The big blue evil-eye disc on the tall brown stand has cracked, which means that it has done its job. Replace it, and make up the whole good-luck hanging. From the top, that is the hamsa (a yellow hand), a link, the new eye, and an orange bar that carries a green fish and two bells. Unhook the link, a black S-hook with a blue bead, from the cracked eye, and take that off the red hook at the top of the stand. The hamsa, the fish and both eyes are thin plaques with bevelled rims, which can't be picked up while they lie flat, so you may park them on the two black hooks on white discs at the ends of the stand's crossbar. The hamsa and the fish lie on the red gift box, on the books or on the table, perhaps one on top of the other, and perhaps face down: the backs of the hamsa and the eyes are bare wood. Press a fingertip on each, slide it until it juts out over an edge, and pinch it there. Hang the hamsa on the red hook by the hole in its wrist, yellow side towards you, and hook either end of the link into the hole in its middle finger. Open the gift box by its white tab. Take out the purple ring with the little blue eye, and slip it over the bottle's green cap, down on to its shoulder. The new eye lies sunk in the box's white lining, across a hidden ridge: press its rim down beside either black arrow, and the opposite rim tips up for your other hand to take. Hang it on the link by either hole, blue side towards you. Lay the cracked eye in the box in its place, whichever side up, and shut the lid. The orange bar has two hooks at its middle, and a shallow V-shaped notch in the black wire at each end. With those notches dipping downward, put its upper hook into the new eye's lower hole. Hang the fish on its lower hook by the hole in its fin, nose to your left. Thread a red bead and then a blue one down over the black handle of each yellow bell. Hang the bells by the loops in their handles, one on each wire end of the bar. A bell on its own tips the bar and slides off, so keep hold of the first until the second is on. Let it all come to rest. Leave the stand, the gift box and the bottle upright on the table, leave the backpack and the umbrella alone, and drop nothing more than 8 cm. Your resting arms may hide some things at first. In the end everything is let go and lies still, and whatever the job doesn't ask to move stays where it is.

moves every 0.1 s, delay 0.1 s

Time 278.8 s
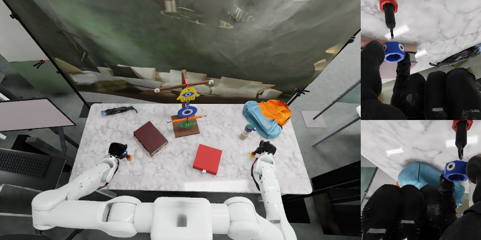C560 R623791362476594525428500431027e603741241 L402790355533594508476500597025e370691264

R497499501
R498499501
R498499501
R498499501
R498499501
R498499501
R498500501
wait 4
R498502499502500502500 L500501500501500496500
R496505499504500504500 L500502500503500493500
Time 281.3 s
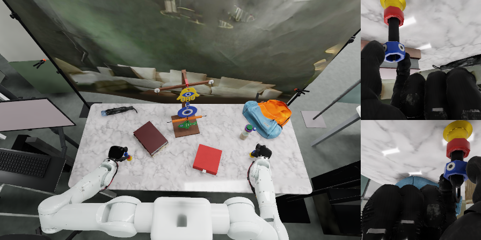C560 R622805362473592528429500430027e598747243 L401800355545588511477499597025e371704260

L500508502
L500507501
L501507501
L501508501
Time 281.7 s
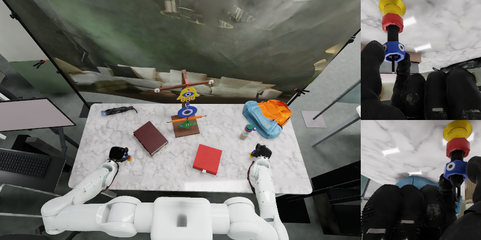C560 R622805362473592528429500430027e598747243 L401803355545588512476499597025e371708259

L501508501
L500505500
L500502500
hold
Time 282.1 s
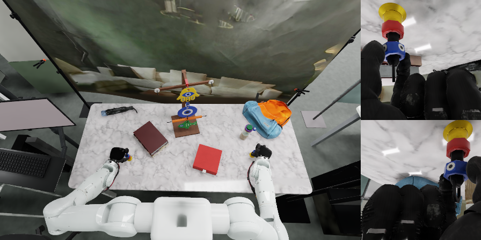C560 R622805362473592528428500430027e598747243 L401805355545588512476499597025e372711259

hold
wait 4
R500500500500500500516 L501500500500500500518
R500500500500500500516 L501500500500500500518
R500500500500500500508 L500500500500500500510
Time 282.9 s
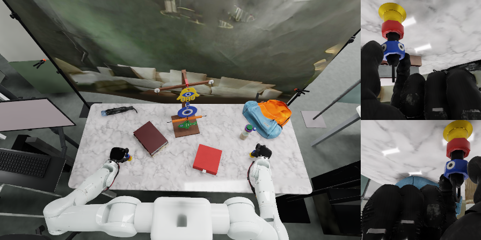C560 R622805362473592528428500430035e598747243 L401805355545588512476499597034e372711259

hold
hold
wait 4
R502495498 L498495500
R504490496 L495489499
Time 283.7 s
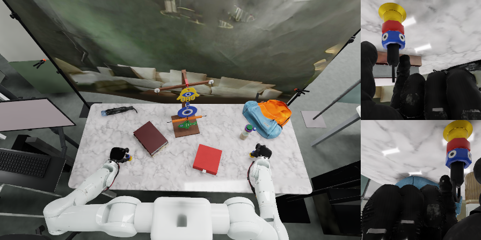C560 R622805362473592528428500430036e598746242 L401805355546588512476499597036e371709259

R506480494 L491481497
R508474493 L489475497
R507472495 L490473497
R506473496 L493474497
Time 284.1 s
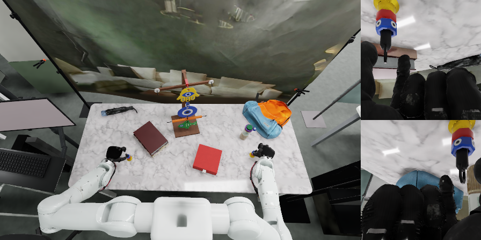C560 R624796360473592528428500430036e600743239 L397796355546588513476499597036e370700261

R504481498501497502500 L496484497500503497500
R504488499502493504500 L498493498500505495500
R505496499504489506500 L496503500500507492500
R507500500505486508500 L497507502501510489500
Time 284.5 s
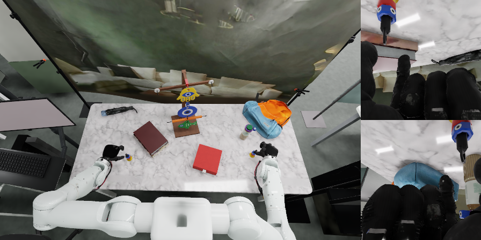C560 R624791360464589528436498423036e603740238 L397792353553584508484501599036e370697262

R509506500505484509500 L496509504502509488500
R510508501505483510500 L495509506502508488500
R509509502505483510500 L496508506502506491500
R508510503505484510500 L495506507502504493500
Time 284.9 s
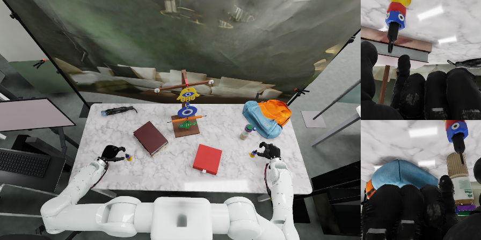C560 R625793360445580523458497409036e605739244 L397796354567575501498502600036e372710260

R507509503504487508500 L497503505501503495500
R507508503504489507500 L497501504501501497500
R505505503503491505500 L498500503
R505504503502494504500 L499500502
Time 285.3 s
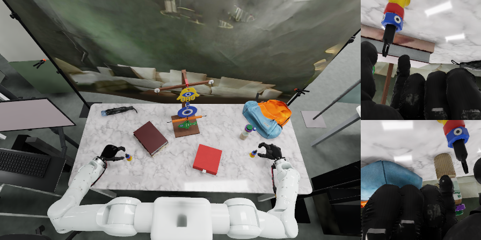C560 R626797360433573516475499403036e607739255 L396797355570571499501501600036e373717260

R504501502501496503500
R503501501
hold
Re503496502
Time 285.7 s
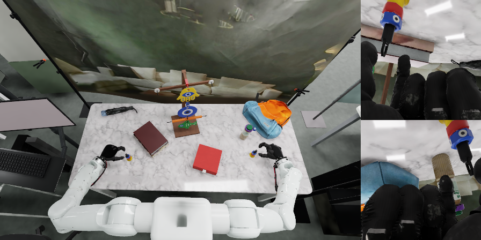C560 R628797361431571515479500402036e607739260 L396797355570571499500500600036e373717260

Re503496501
hold
hold
R502499500
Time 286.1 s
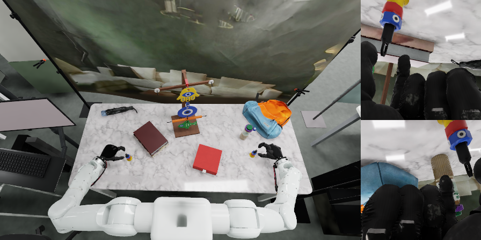C560 R627797361431571514479500402036e607739260 L396797355570571499500500600036e373717260

R501499500
hold
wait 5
R494505501500495500495 L505506500500501500495
R489509502501491500495 L510510500500502500495
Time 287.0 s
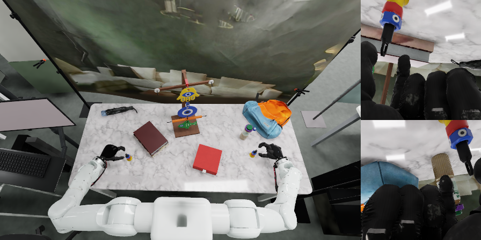C560 R627798361431571512482500402036e607739262 L396798355570571499501500600036e374718260

R489508505501492501492 L510510500500502499492
R490507504500495501494 L508508500500501499495
R492506503 L506507500
R492507501e501497505 L506507500
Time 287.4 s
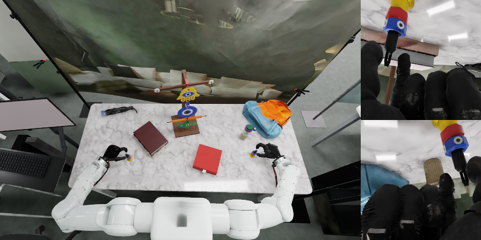C560 R623801362430571507490500401027e606739268 L400801355571571498503500600028e375721260

R494505501500499501500e503495504 L504505499
R495506499 L504504499
R494505500 L505505499
R494505501 L507506499
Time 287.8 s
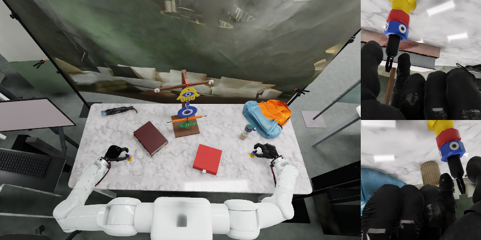C560 R621802362430571507490500400027e606738269 L401803355571571498503500600028e376723261

R493505501 L506506499
R495504500 L503503500
R497502500
R498502500
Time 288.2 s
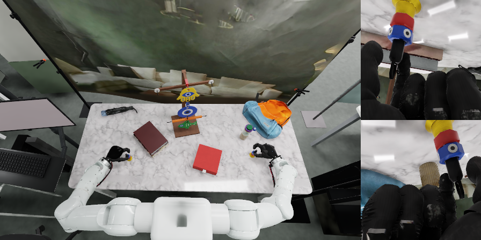C560 R620803362430571507490500400027e606739269 L403804355571571498503500600028e376724261

R498502500
R498501500
R498500501
R498500501
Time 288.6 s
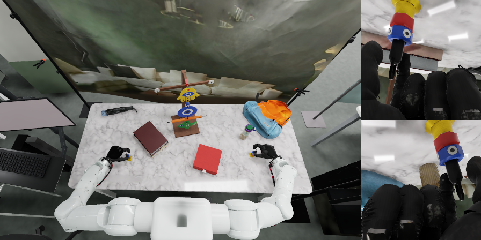C560 R620804362430571507490500400027e606739269 L403804355571571498503500600028e376724261

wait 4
R499501500500499500492 L500500500500500501492
R499501499500499500492 L500500500500500500492
R500500500500500500486 L501499499500501500486
R500500500500500500488 L500500499500500500488
R500500500500500500492 L500500500500500500492
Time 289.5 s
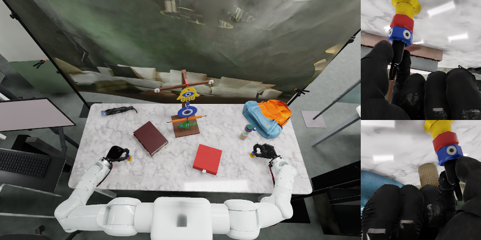C560 R620804362430571506491500400011e606739270 L403804355570571498503500600011e376724261

R500500500500500500493 L500499500500500500494
R500500500500500500495 L500499500500500500495
R500500500500500500495 L500500500500500500495
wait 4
R500498500 L501494500
R500496500 L501489500
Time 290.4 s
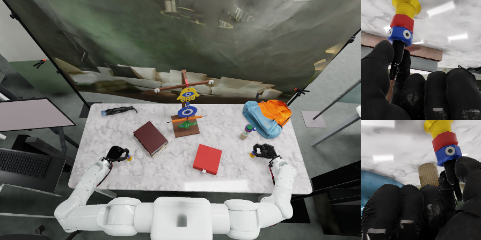C560 R619804362429571506491500400011e606739269 L403804355570571498503501600011e376723260

R500488500 L502482501
R501480500 L503479502
R495477504 L511477508500497500494
R488478508e513484485 L519478514500495500494
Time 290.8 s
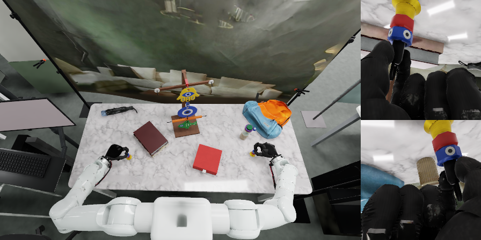C560 R619798363429570507490500400011e608736265 L404797357570571500500501600011e374717260

R473477516500501499493e512485487 L533474521501493500494
R462479521 L540471527501490500494
R449476526500499500493 L547467529501489499494
R449471532501501500493 L548465531501489499494
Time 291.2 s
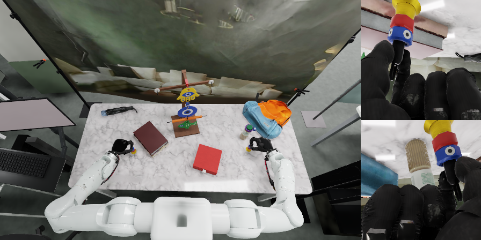C560 R606789372430571508488499401011e611733261 L417787366569572510485501599010e373715261

R447469533 L550467534501489499494
R446469534502500501493 L552469536502489498494
R444473535502501501493 L554475537503488498494
R443477536e488511524 L555481538502488498494
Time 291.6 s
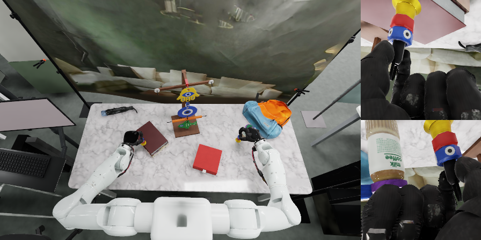C560 R587779386431571510485499401011e608736266 L435778380565573523467500594010e379727266

R442484537501501501493e483514530 L556489538501489497494
R442490538 L555493538502489498494
R441496537501501501493 L549498534501490499494
R443499537 L544499530501491499494
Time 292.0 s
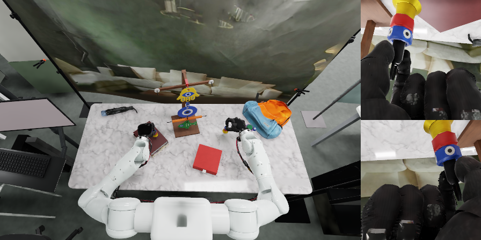C560 R564776401431571512483500402011e600742277 L455777393561572534451500587010e393743278

R449501534500501500493 L533499524501493499494
R454501531500502500493 L528500519500494499494
R464500525 L517500513500496500494e525512511
R471500519 L512499508e519510505
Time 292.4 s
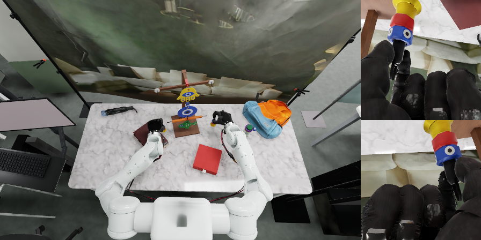C560 R546777413431571513481500402011e589746289 L466776401558571539444499583010e405750287

R483500513 L504500504
R489499509
R496500505
R499499502
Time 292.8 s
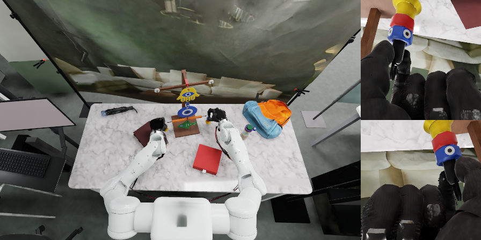C560 R541777417431571513481500402011e585747294 L467777402558571539444500583010e408751288

hold
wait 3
R496499499502501500493 L503501501499502500494
R491498497504502500493 L506501503498505499494
R487501495503501501493 L508501504499506499494
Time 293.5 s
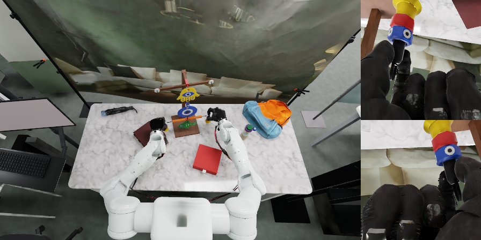C560 R540776417431571517479503402011e584747293 L469777402560571536447501585010e408751289

R487503495 L507501504499505500494
R489503497 L507501503
R490503497 L508500503e508504501
R493503498 L506501501e508506499
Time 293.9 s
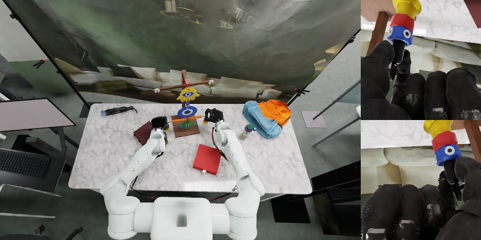C560 R536777416431570518479504402011e583749292 L472777404561572533451502587010e409751290

R494504498 L505502501
R495505499 L505503501
R495505499 L505502501
R498504499 L504503501
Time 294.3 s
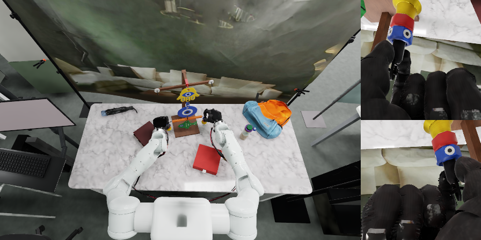C560 R534778416431570518479504402011e582749292 L474778404562572533451502587010e412752290

R499503499 L504504501
R500502499 L504503501
R500502499 L502501500
R500502499
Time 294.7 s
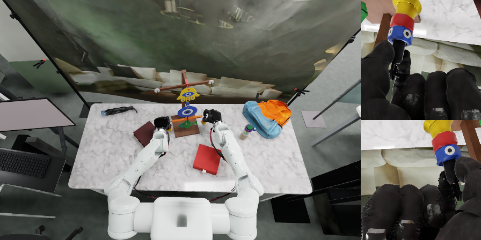C560 R534778416431570518479504402011e582749292 L474779404562572533450503587010e413753291

R500502499
R500502499
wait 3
R500500500500500500521 L500500500500500500522
R500500500500500500521 L500500500500500500522
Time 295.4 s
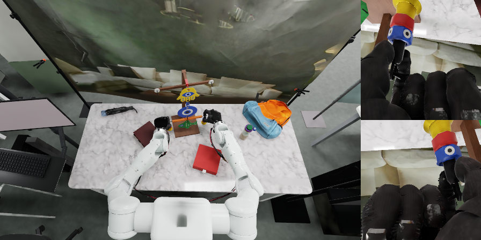C560 R534778415431570518479504402011e582749292 L475779404562572533450502587010e413753291

R500500500500500500513 L500500500500500500514
hold
hold
hold
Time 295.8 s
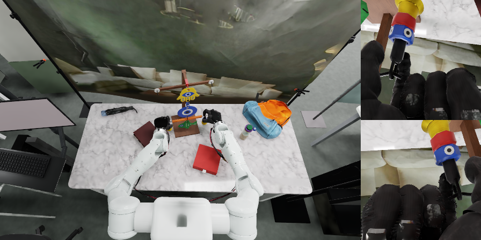C560 R534778415431570518479504402025e582749292 L475779404562572533451502587025e412752291

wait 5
R504496499 L496496498
R508492498 L493492496
R516486497 L486486494
R521482497 L481483492
R530485498 L472486494
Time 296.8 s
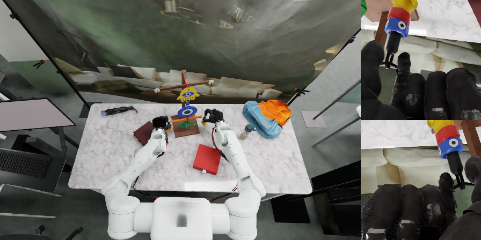C560 R537775414431570517479503402025e585748291 L471775402561572533451502587025e409751289

R536490498 L466491496
R545497499 L456496498e480495481
R550499500 L451498499e480494480
R546501500 L455501500
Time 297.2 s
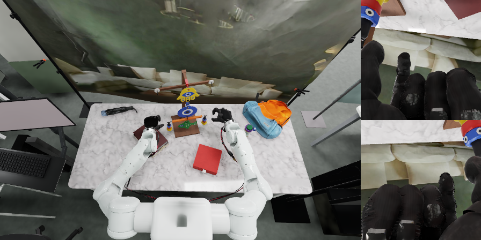C560 R554771413430570517480504402025e591745288 L455772401562571533451502587025e400748284

R538500500 L462501500
R524501500 L475501500
R517500501 L483501500
R508499501 L493501500
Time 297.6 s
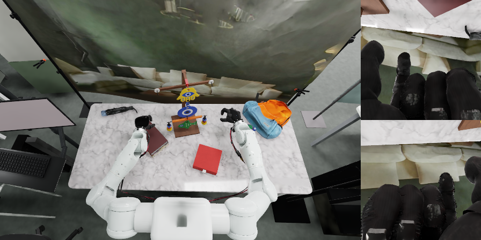C560 R564772413431570517479503402025e595743287 L445771401562572533451502587025e396746280

R504498501 L496501500
R502498501
R501498501
R501498500
R501498500
R501498501
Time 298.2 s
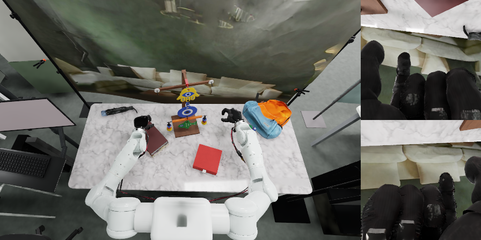C560 R565772413431570517479504402025e595743287 L444772401561572533451502587025e395746279

R502499501
R502499500
hold
R501498501
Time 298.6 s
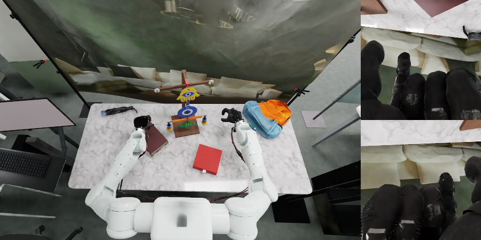C560 R565772413431570517479503402025e595743287 L444772401561572533451502587025e395746279

R501499501
hold
hold
hold
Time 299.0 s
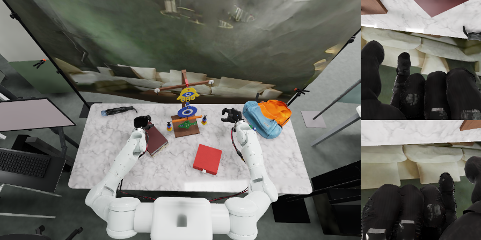C560 R565772413431570517479503402025e595743287 L444772401561572533451502587025e395746279

hold
hold
hold
hold
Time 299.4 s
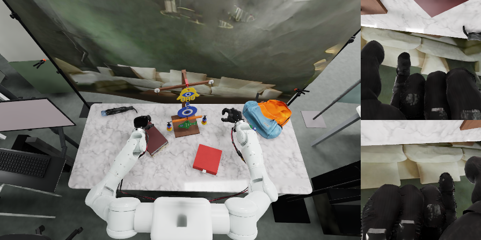C560 R565772413431570518479504402025e595742287 L444772401561572533451502587025e395746279

done
